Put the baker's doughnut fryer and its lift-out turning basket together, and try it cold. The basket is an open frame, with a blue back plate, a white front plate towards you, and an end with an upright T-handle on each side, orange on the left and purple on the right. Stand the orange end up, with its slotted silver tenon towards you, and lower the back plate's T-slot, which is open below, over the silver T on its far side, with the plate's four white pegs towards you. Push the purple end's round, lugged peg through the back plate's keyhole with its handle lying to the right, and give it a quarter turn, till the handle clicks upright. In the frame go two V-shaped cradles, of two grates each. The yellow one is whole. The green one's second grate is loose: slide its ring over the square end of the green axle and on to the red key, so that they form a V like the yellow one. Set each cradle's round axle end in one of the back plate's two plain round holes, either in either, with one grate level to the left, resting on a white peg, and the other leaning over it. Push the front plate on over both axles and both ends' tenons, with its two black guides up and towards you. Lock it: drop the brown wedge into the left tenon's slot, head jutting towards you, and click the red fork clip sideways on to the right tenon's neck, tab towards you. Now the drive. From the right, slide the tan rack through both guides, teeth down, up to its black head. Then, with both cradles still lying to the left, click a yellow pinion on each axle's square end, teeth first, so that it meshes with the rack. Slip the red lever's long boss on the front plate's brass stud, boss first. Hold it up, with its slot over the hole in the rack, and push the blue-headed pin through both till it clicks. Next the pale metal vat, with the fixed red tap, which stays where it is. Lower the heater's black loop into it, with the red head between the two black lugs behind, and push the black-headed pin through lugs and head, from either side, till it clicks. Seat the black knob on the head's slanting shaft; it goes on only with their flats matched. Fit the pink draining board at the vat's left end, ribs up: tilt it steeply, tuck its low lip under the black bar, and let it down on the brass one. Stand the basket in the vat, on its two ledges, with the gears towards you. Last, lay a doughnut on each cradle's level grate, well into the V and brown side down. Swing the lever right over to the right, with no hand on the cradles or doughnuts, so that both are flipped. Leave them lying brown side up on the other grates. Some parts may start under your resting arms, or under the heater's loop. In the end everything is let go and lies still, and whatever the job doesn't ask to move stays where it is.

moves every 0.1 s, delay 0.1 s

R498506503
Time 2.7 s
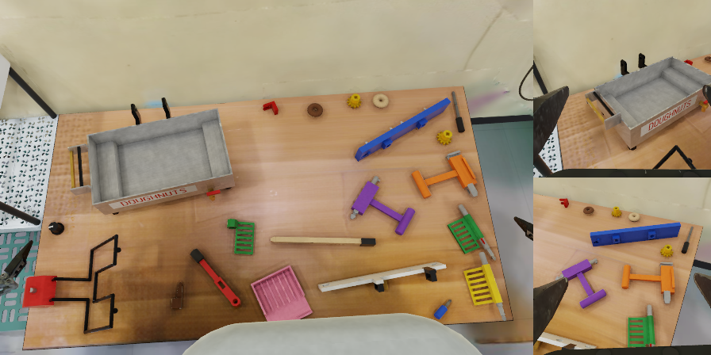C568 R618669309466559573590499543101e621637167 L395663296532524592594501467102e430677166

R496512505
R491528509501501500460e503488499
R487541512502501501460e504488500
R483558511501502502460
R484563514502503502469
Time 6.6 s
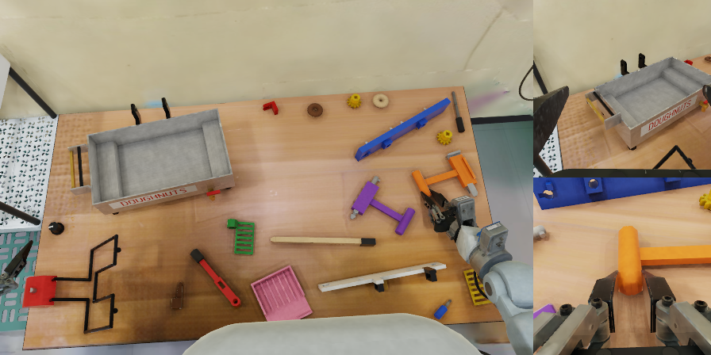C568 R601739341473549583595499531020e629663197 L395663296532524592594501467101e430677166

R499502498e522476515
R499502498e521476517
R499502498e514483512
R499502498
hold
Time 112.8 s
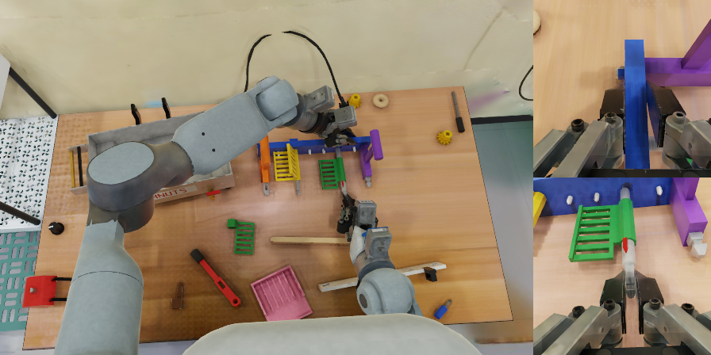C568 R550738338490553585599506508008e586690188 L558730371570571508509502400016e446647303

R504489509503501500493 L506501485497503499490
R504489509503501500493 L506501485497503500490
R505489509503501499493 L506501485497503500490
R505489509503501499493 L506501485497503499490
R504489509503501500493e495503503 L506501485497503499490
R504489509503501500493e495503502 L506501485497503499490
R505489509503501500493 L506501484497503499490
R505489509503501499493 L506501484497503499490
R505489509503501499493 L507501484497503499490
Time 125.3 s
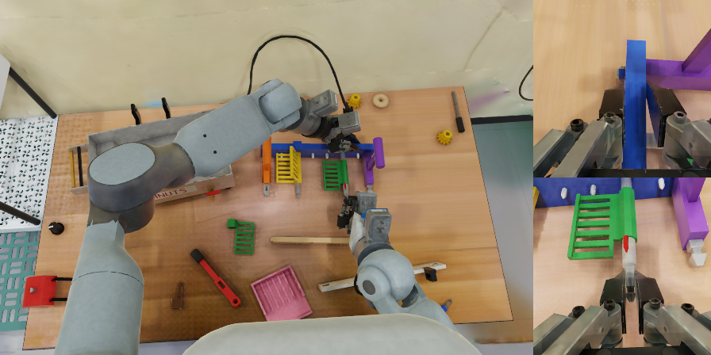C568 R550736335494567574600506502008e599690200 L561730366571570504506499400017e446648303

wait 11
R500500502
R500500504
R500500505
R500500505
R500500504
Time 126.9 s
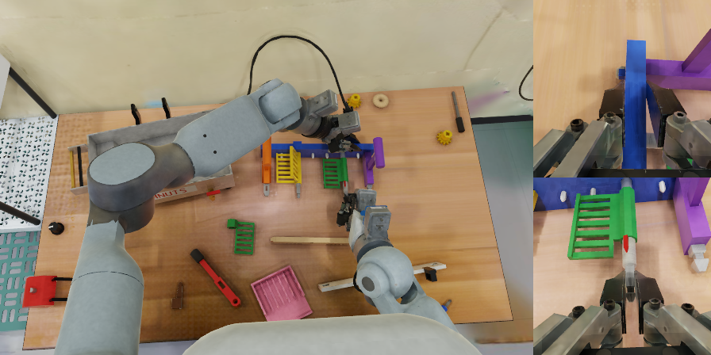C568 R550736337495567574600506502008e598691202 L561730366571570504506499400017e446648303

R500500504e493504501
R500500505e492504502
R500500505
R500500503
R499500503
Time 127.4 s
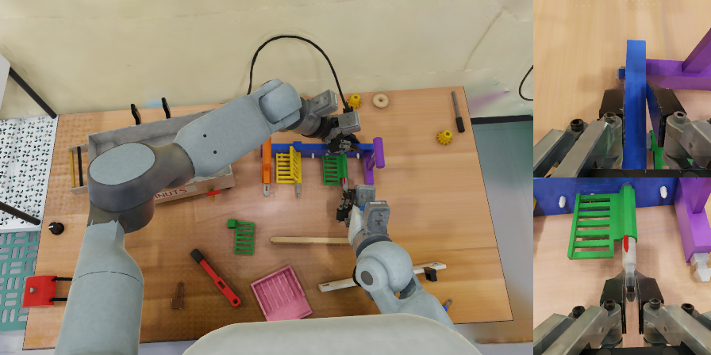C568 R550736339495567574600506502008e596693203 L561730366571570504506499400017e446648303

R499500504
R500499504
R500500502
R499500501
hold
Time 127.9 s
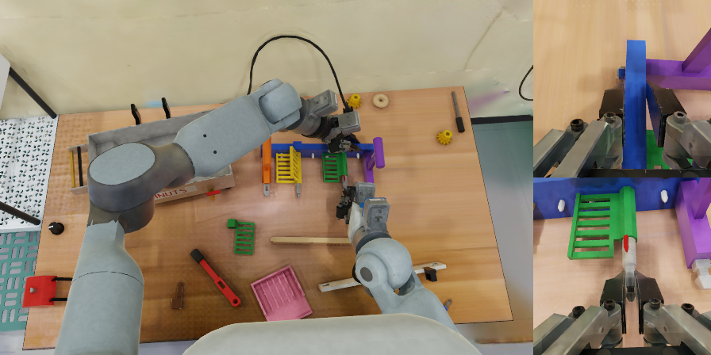C568 R550736341495567574600506502008e595693204 L561730366571570504506499400017e446648303

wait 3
R500500500500501500523
R500499500500501500523
R500499500500500500518
R501499500500500500505
hold
hold
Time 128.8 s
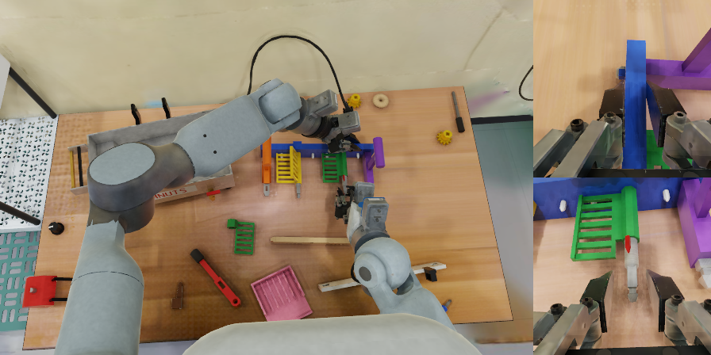C568 R550736341495568574600507501028e595693204 L561730366571570504506499400017e446648303

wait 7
R501496495
R501492490
R504483483500498500540
R508477478499496499540
R524471480497490498540e579455510
R534469484494484498540
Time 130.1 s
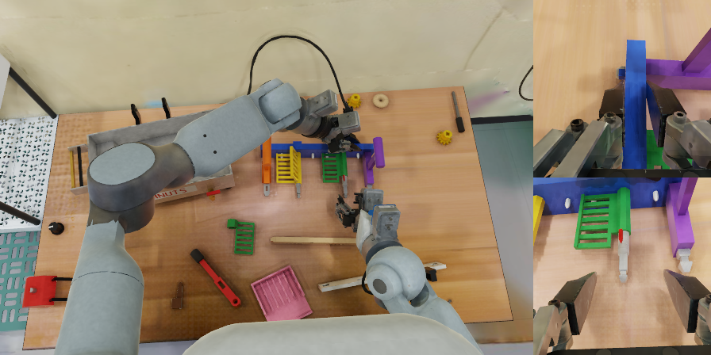C568 R553730333491570571600507506064e606684202 L561730366571570504506499400017e446648303

R552464490494480495530
R555465489493477496517e583380517
R561466491492476494505
R562469491491476494500
R565470490491477495500
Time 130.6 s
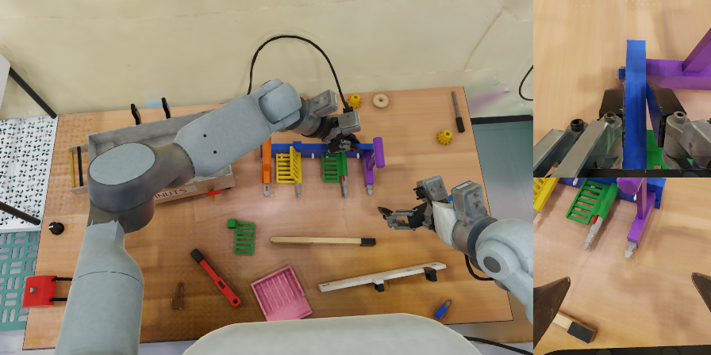C568 R576713326469579553590506544099e645638210 L561730366571570504506499400017e446648303

R568469488489476495500e508445506
R565468488489475495500e506465512
R560467489490475496500
R523473490494477499500
R488480493498480502500
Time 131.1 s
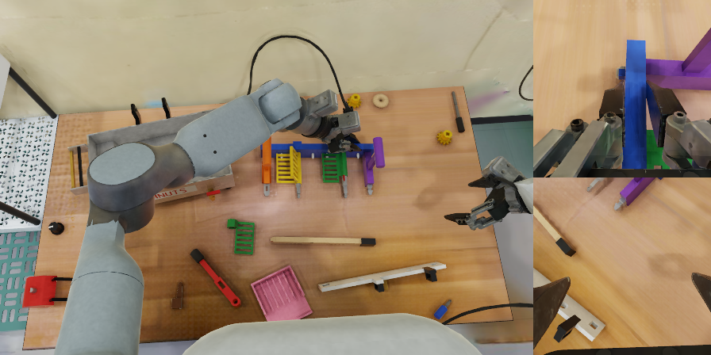C568 R600699320458588524564510576099e649618215 L561730366571570504506499400017e446648303

R452491494502484505500
R436498495504488505500
R427501491504488506500
R426500492505488506500
R428504492505488506500
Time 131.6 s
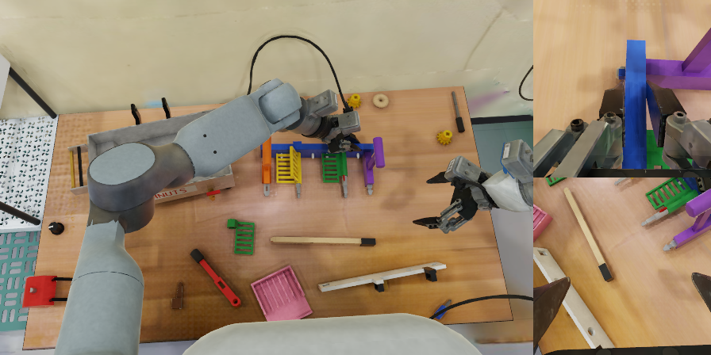C568 R574695318446583516543510590099e650617224 L561730366571570504506499400017e446648303

R427506491504488506500
R433515490503489505500
R439520491503490505500
R446528491502492505500
R450533492502492504500
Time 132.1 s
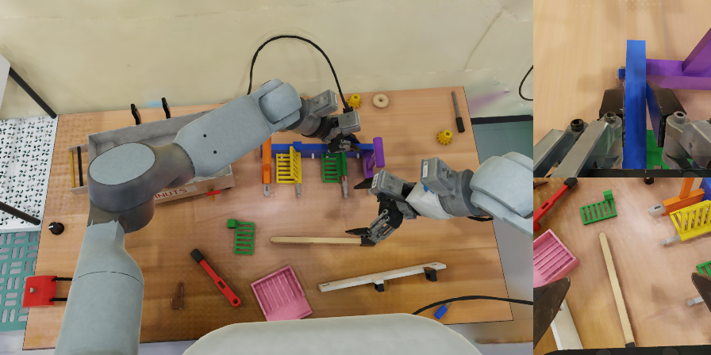C568 R540701315436575512525505597099e648615245 L561730366571570504506499400017e446648303

R453537492502492504500
R456539494502493504500
R457542494502494503500
R458541495502494503500
R461538495501494503500
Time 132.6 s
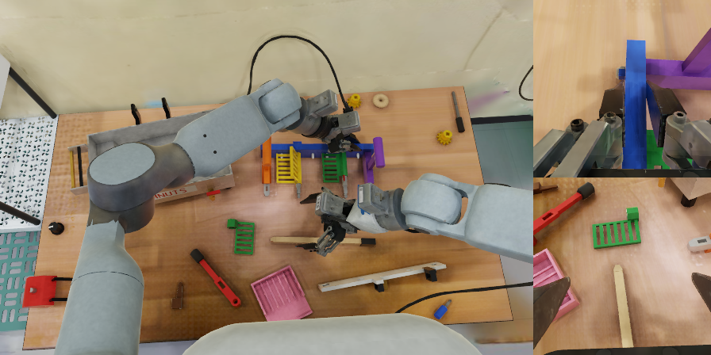C568 R515719311429570507512502599099e639620270 L561730366571570504506499400017e446648303

R466535497501494503500
R477526499502496502500
R487518500
R495508500
R499503500
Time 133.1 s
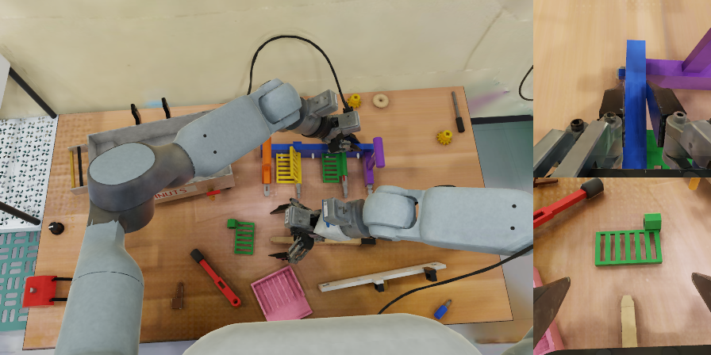C568 R501731309426567504504500600099e629630284 L561730366571570504506499400017e446648303

hold
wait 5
R496504500
R493507500
R487511500
R483515502
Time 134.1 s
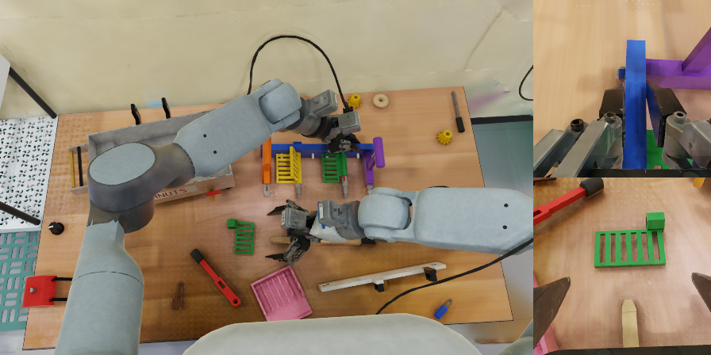C568 R499734309426567504504499600099e627632286 L561730366571570504506499400017e446648303

R484514502
R487512502
R490509502
R491507502
R494504502
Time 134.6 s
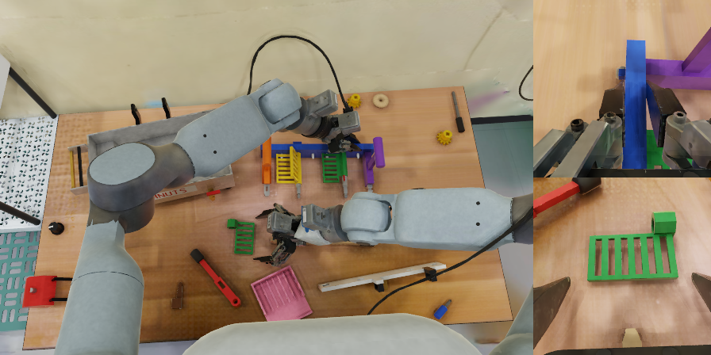C568 R492740309426567503504500600099e621637291 L561730366571570504506499400017e446648303

R496502502
R498500501500499500460
R499500501500499500460
R500499502500500500460
R500499502500500500460
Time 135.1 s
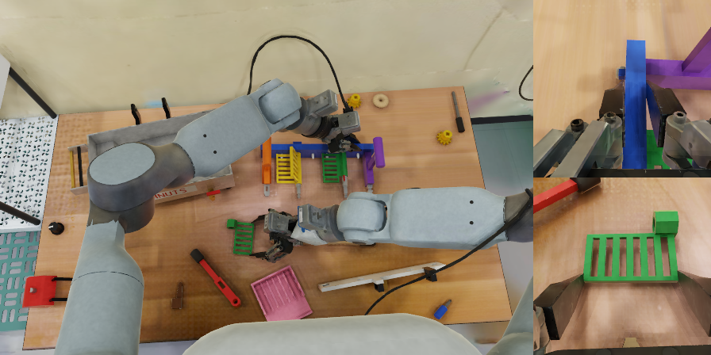C568 R491742309426567503503500600077e619638292 L561730366571570504506499400017e446648303

R500499502500500500460
R500499502500500500460
hold
hold
hold
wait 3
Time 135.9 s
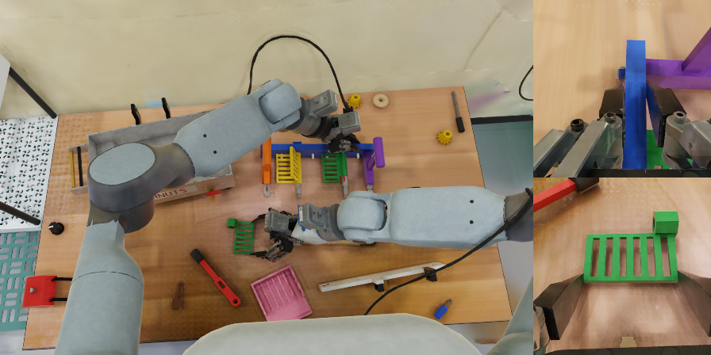C568 R491741310426567503503500600077e619638292 L561730366571570504506499400017e446648303

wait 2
L499500501500500501522
L499500501500500501522
L499499501500500500518
L500495505501499499505
L501495505
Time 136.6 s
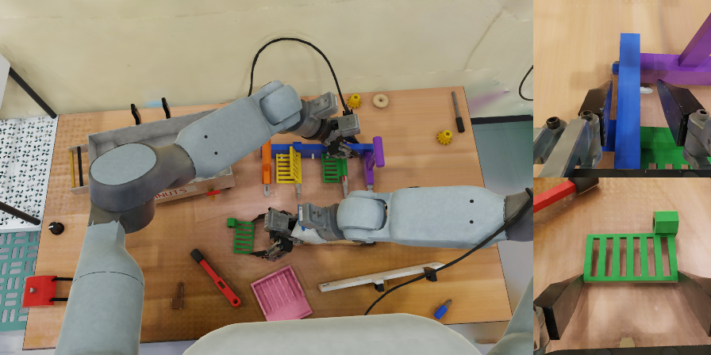C568 R491741310426567503503500600077e619638292 L560732365570571503506498400037e446648303

L501494505
L501494505
L501494505
L501494505
L501494505
L501494506
L501493506
L501494504
L500495504
L500495504
R500493500 L497491504
R500486500 L493487504
R501472501505499501490 L486479505
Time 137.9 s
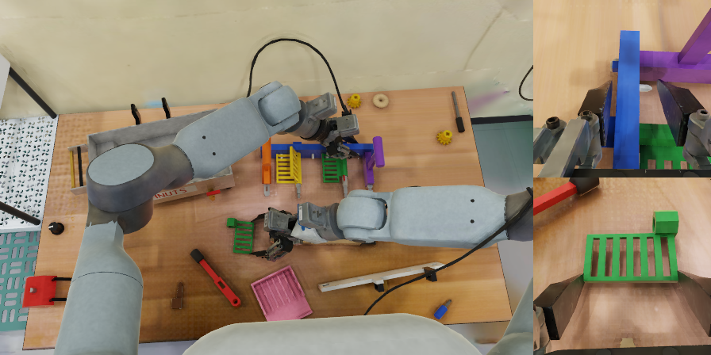C568 R491740310426567503503500600077e620636292 L559732365570571503506498400037e444648303

R502462501509498502490 L481473504
R504455501519494504490 L479468503
R506454501528491505490 L479467501
R509459499531491505490 L474460501
R510463498531491505490 L468454501e464485493
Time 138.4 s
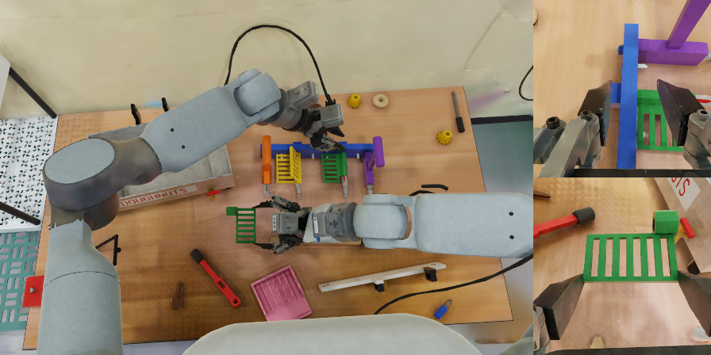C568 R494720313421559517495466594077e629628284 L547721365570571504507498400037e432642302

R513469498531492504490 L470455503e467486492
R516472500531493503490 L477459501
R518477500530492501490 L485471500
R520480502530492499490 L491479502
R523486504531491497490 L497488502
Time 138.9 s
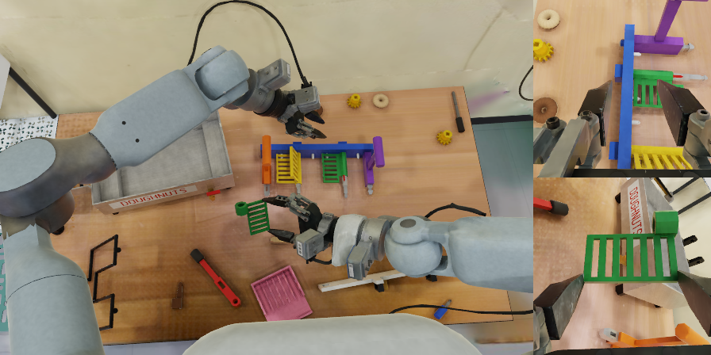C568 R501705314414539533485419556077e638624272 L534705364570571504507499400037e419636298

R524490504530490495490 L500491503
R526496507529489493490e507489487 L501493503
R526499508529488492490e505490490 L501494503
R526504508528487490490 L500494503
R526506508527486489490 L500494503
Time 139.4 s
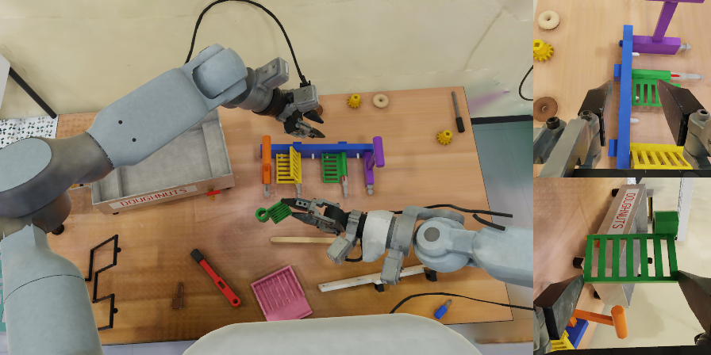C568 R512700317409528532470405499077e642620264 L534704364570571504507499400037e418635298

R524507509526485488490 L500495502
R524509510525485487490 L501496502e500492502
R523510509524483486490 L501496502e500492502
R523511509524482485490 L499498503
R522512511523482484490 L500498502
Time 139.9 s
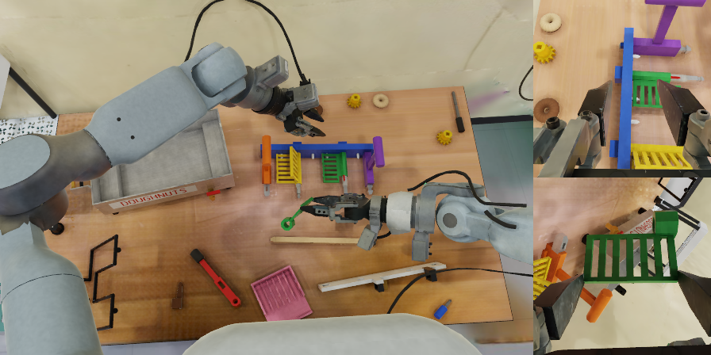C568 R523704320408535518461427444077e643616263 L534703364570571504507499400037e418633298

R521513511521482484490 L500497502
R521514511520481483490 L500497502
R521516511520480482490 L500497502
R521517512519480481490
R522518513518481480490
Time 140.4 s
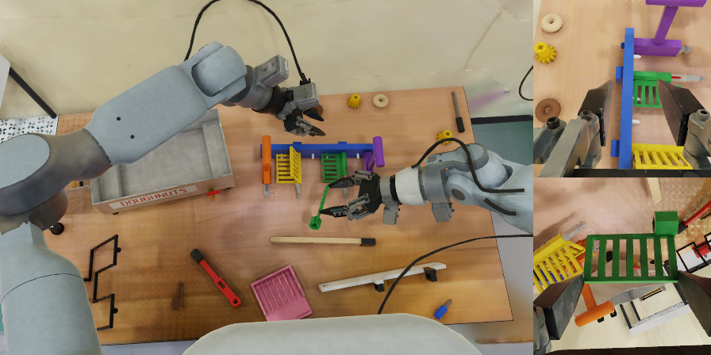C568 R533711325419558505472468409077e641611268 L534703365570571504507499400037e418633299

R521519515515483480490
R520521516513484480490e485482524
R519522518511487482490e483484525 Le501494502
R518522519509489485490 Le501494502
R514517515506494489490
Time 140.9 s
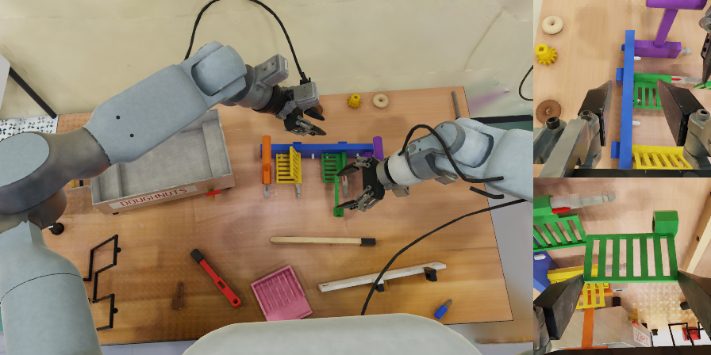C568 R542721333441581502496499400077e634605278 L534702365571571504507499400037e418632299

R510512512504497493490
R506507505501499497490
R504504502
R502503499
R501502498
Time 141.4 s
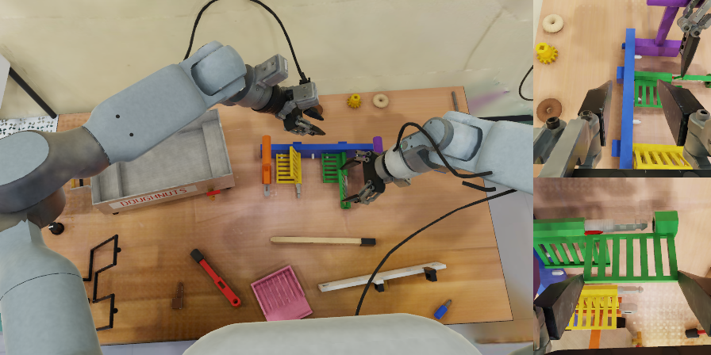C568 R545725338448585504500505400077e631603282 L534702365570571504507499400037e418631299

R501502498
R501502498
R501502498
R501502498
R501502498
R501502499
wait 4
R502500499502499500490
R502499499503499500490
R502499501
R501499503
R501499506
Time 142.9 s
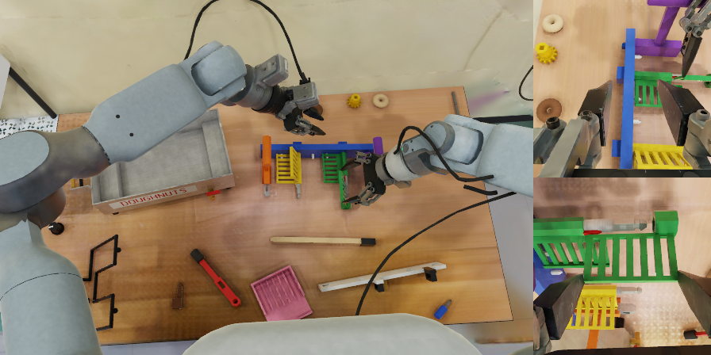C568 R545725338447585505501507400077e631604281 L534702365570571504507499400037e418631299

R501499509
R501499511
R502499511
R502499512
R502499514
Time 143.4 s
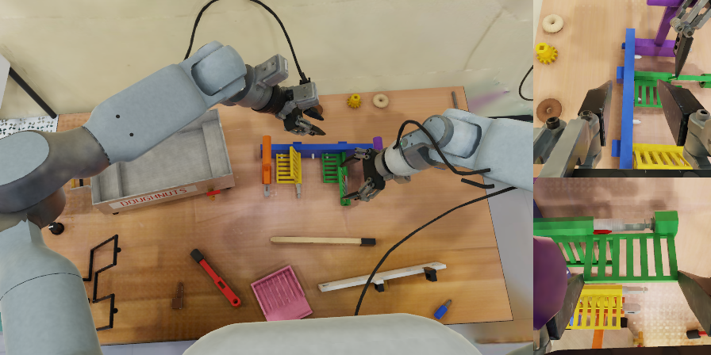C568 R545725340447585504502506400077e630604283 L534702365570571504507499400037e418631299

R502498513
R501498513
R501498512
R501498513
R501498512
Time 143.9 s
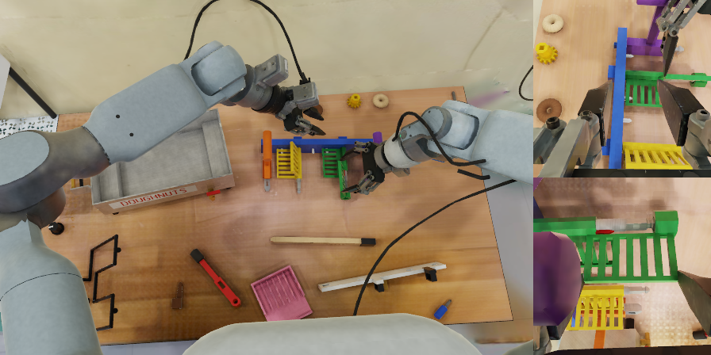C568 R545725344448585504502506400077e628604286 L534702365570571504507499400037e418631299

R501498511
R501498510
R500498508
R500498507
R500498507
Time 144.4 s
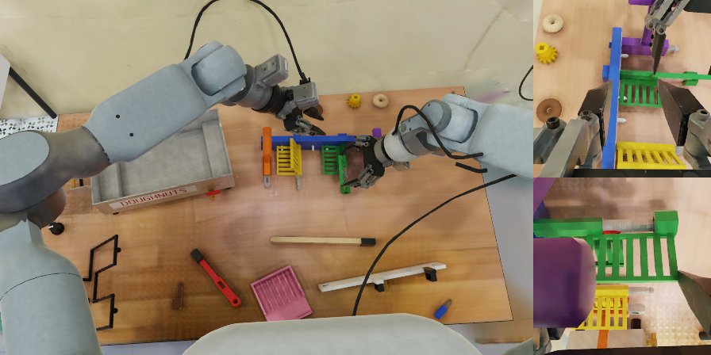C568 R546725348448585505501507400077e627604287 L534702365570571504507499400037e418631299

R500498508
R500498508
R500498506
R499498505
R499498507
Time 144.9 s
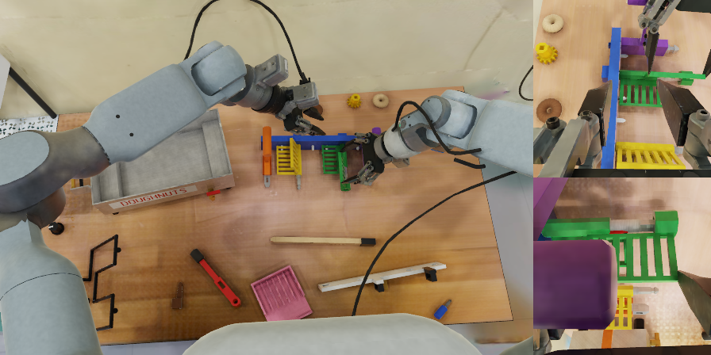C568 R546725350448585505501507400077e626604288 L534702365570571504507499400037e418631299

R500498508
R500498507
R500498507
R499498508
R499498506
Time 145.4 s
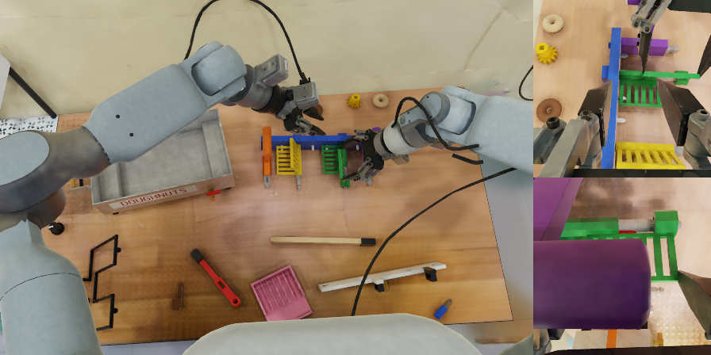C568 R546725352448585505501506400077e625604289 L534702365570571504507499400037e418631299

R500498504
R499498503
R499498503
R499498503
R499498503
R499498502
R500499502
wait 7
L499505502500501501500
L497509504500501502500
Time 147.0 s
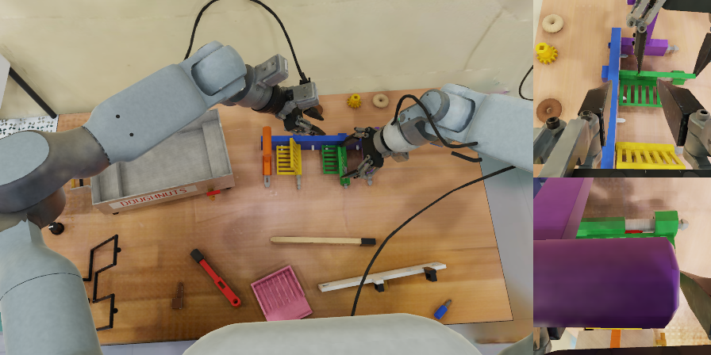C568 R546725353448585505501507400077e624604290 L534702365570571504506499400037e419631299

L492521511501501509500
L488531516501502514500
L492534516501503515500
L491535517501502515500
L494526512501501510500
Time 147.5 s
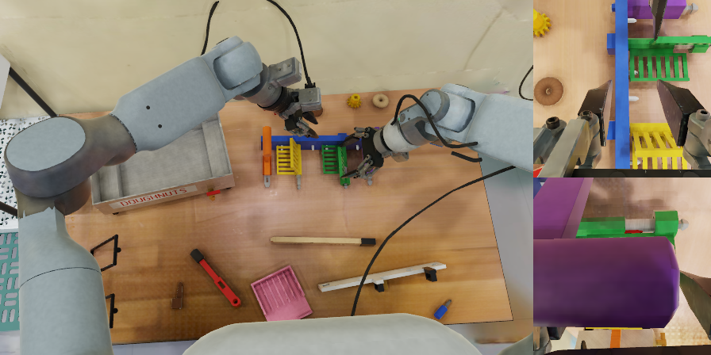C568 R546725353448585505501507400077e624604290 L531715370556583501501501400037e429629304

L497516509501500506500
L497508505
L499504501
L498502500
L498502500
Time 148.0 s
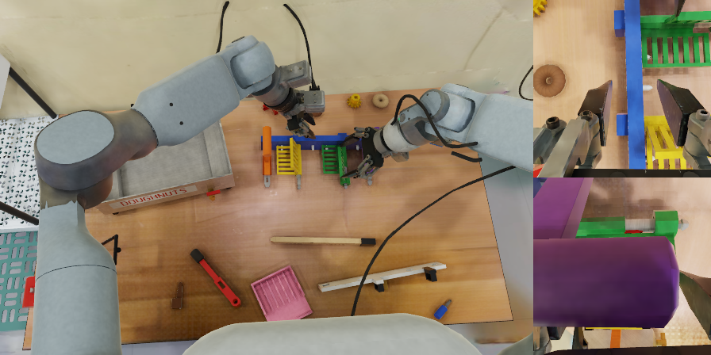C568 R546725353448585505501507400077e624604290 L531721372550587502500502400037e436630306

L498502500
L498502500
L498501500
L498501500
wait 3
L502507500
L505513500499499499500
L509518499
L510519499
L510516500
L508514500
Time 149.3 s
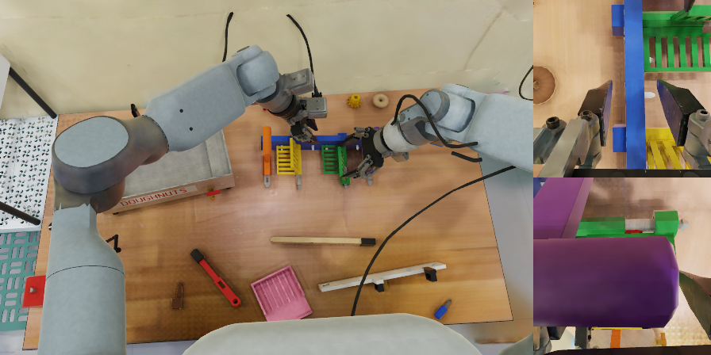C568 R546725353448585505501507400077e624604290 L534728372550586501501501400037e439634306

L505508501
L502504501
L501501501501500500463
L501501501501500500463
L502501499500500500475
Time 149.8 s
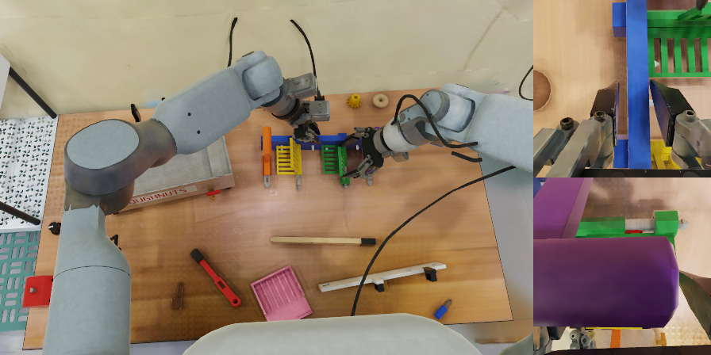C568 R546725353448585505501507400077e624604290 L535731372550586502502501400021e442636306

L501500500500500500484
L501500500500500500484e499505499
L501500500500500500484e499505499
hold
hold
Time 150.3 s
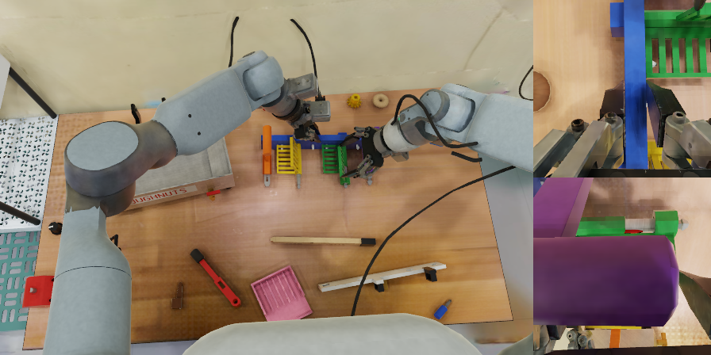C568 R546725353448585506501507400077e624604290 L535731372550587502501501400016e442637306

hold
R500500501
R500500502
R500500504
R499500505
R500500505
R500499506
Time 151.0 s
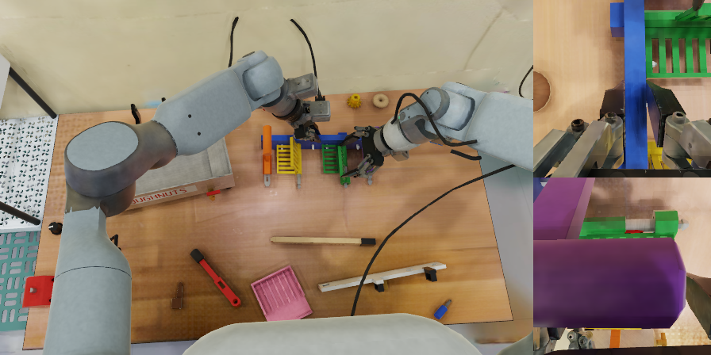C568 R546725354448585505502506400077e624605290 L535731373550587502502501400016e442637306

R500499508
R500499508
R500499508
R500499508
R500499508
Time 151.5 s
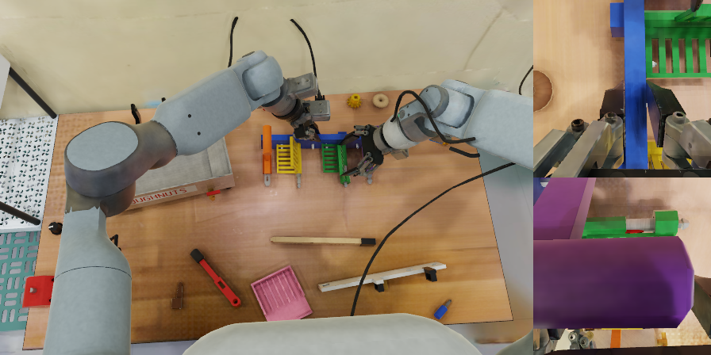C568 R546725354448585504502506400077e623605291 L535731373550587502502502400016e442637306

R501499507
R501499507
R501499507
R501499507
R501499507
R501499507
R501499507
R501499507
R501499507
R501499507
R501499507
R501499507
R501499505
R501499503
R501499503
R500499502
R500500500
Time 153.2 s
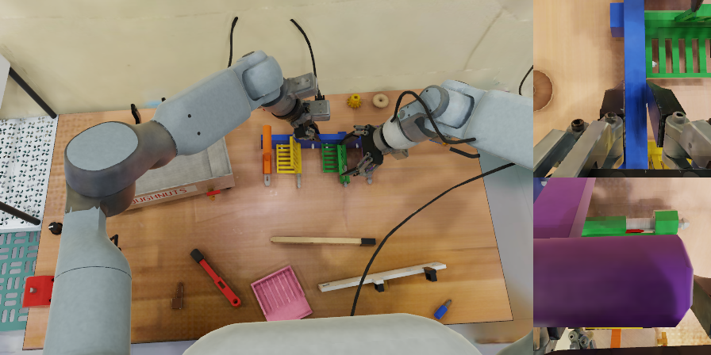C568 R545725354447585504502506400077e624605291 L535731373550587502502502400016e442637306

R501500498
R501500497
hold
R501500497
R501500496
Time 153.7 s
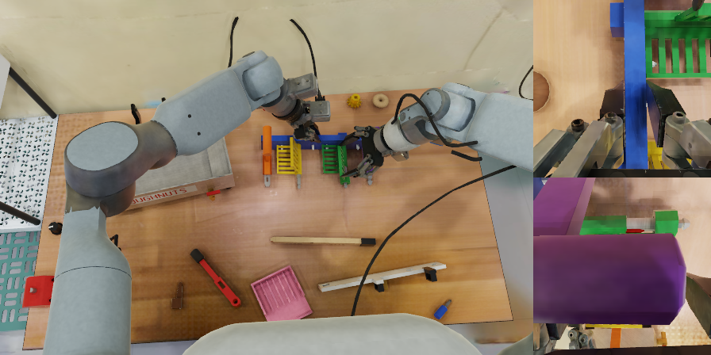C568 R545724354447585505501507400077e624605290 L535731372550587502501501400016e442637306

R500501497
hold
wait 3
R500500501
R500500504
R500500504
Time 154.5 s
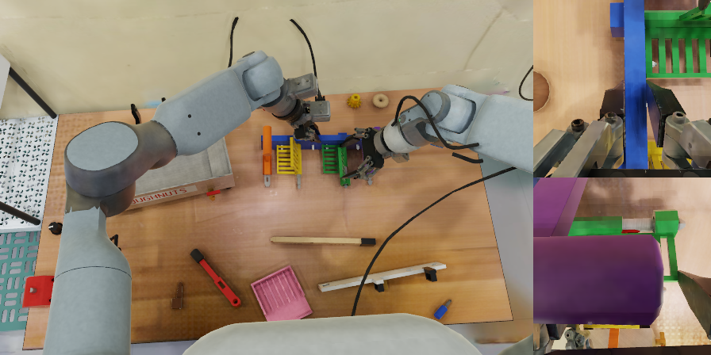C568 R546725353448585506501507400077e625604289 L535731372550587502501501400016e442637306

R500500505
R499499505
R500499506
R500499505
R500499505
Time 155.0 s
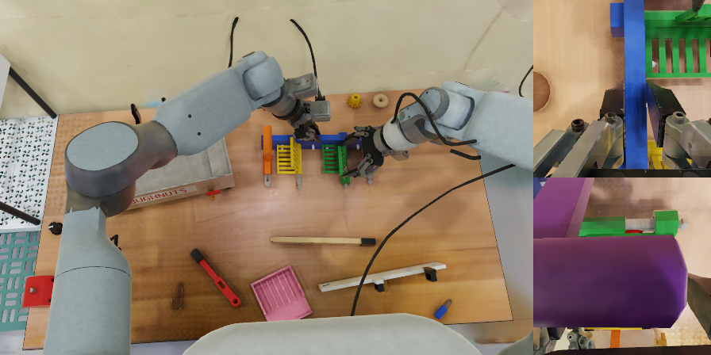C568 R546725354448585504502506400077e624605290 L535731373550587502502501400016e442637306

R500499505
R500499505
R500499504
R500499504
R500499505
R500499505
R500499504
R500499504
R500499505
R500499505
R500499504
R500498504
R500497505
R499497504
R499496504
R500496504
R500497503
R500499502
R500499502
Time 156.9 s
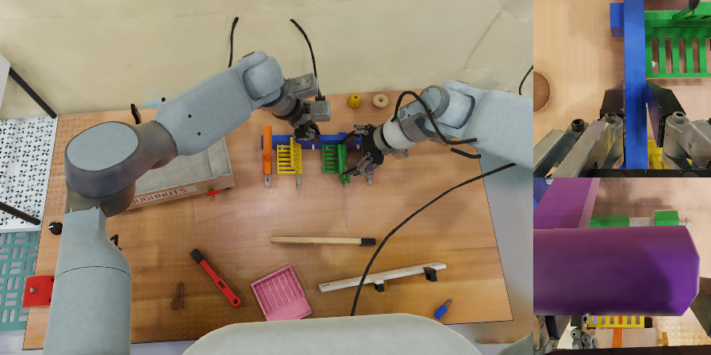C568 R546724355448585505501507400077e624604290 L535731373550586502502501400016e442637306

R500499502
R499498501
R499498501
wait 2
R500499503500500501490
R501500505499500502490
R501501504
R500501504
R499500504
R499500505
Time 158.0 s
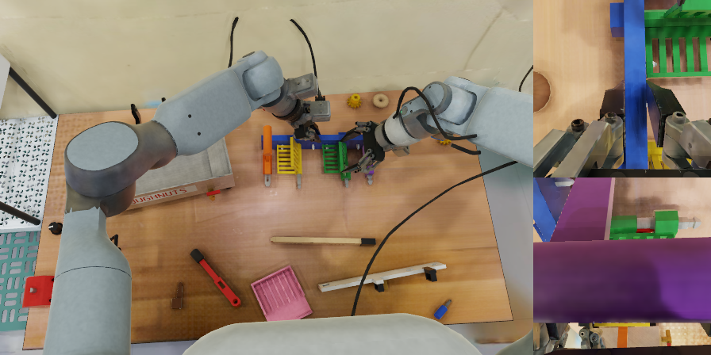C568 R546724357447584505501506400077e623605291 L535731373550586502502501400016e442637306

R499500504
R499500504
R499500504
R499500504
R499500504
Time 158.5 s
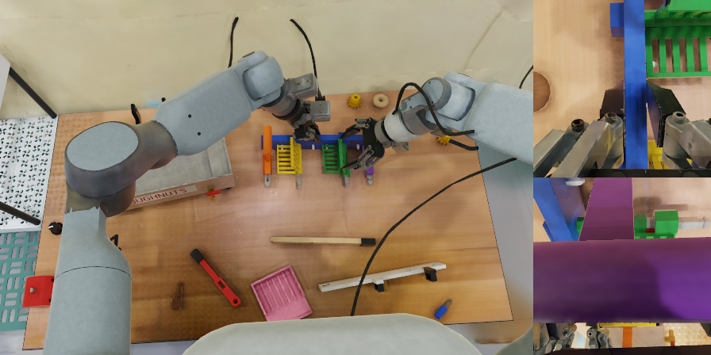C568 R546724359447584505501506400077e622605292 L535731373550586502502501400016e442637306

R499500504
R499500505
R499500503
hold
hold
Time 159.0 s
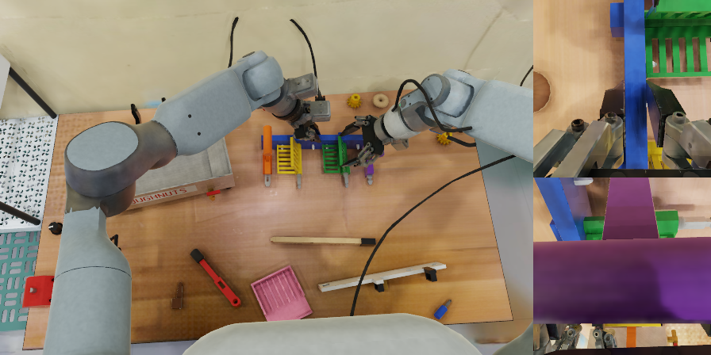C568 R546724360447584505501506400077e621606293 L535731373550586502502501400016e442637306

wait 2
R500500500
R500500500500500500523
R500500500500500500523
R500500500500500500519
R501500500500500500506
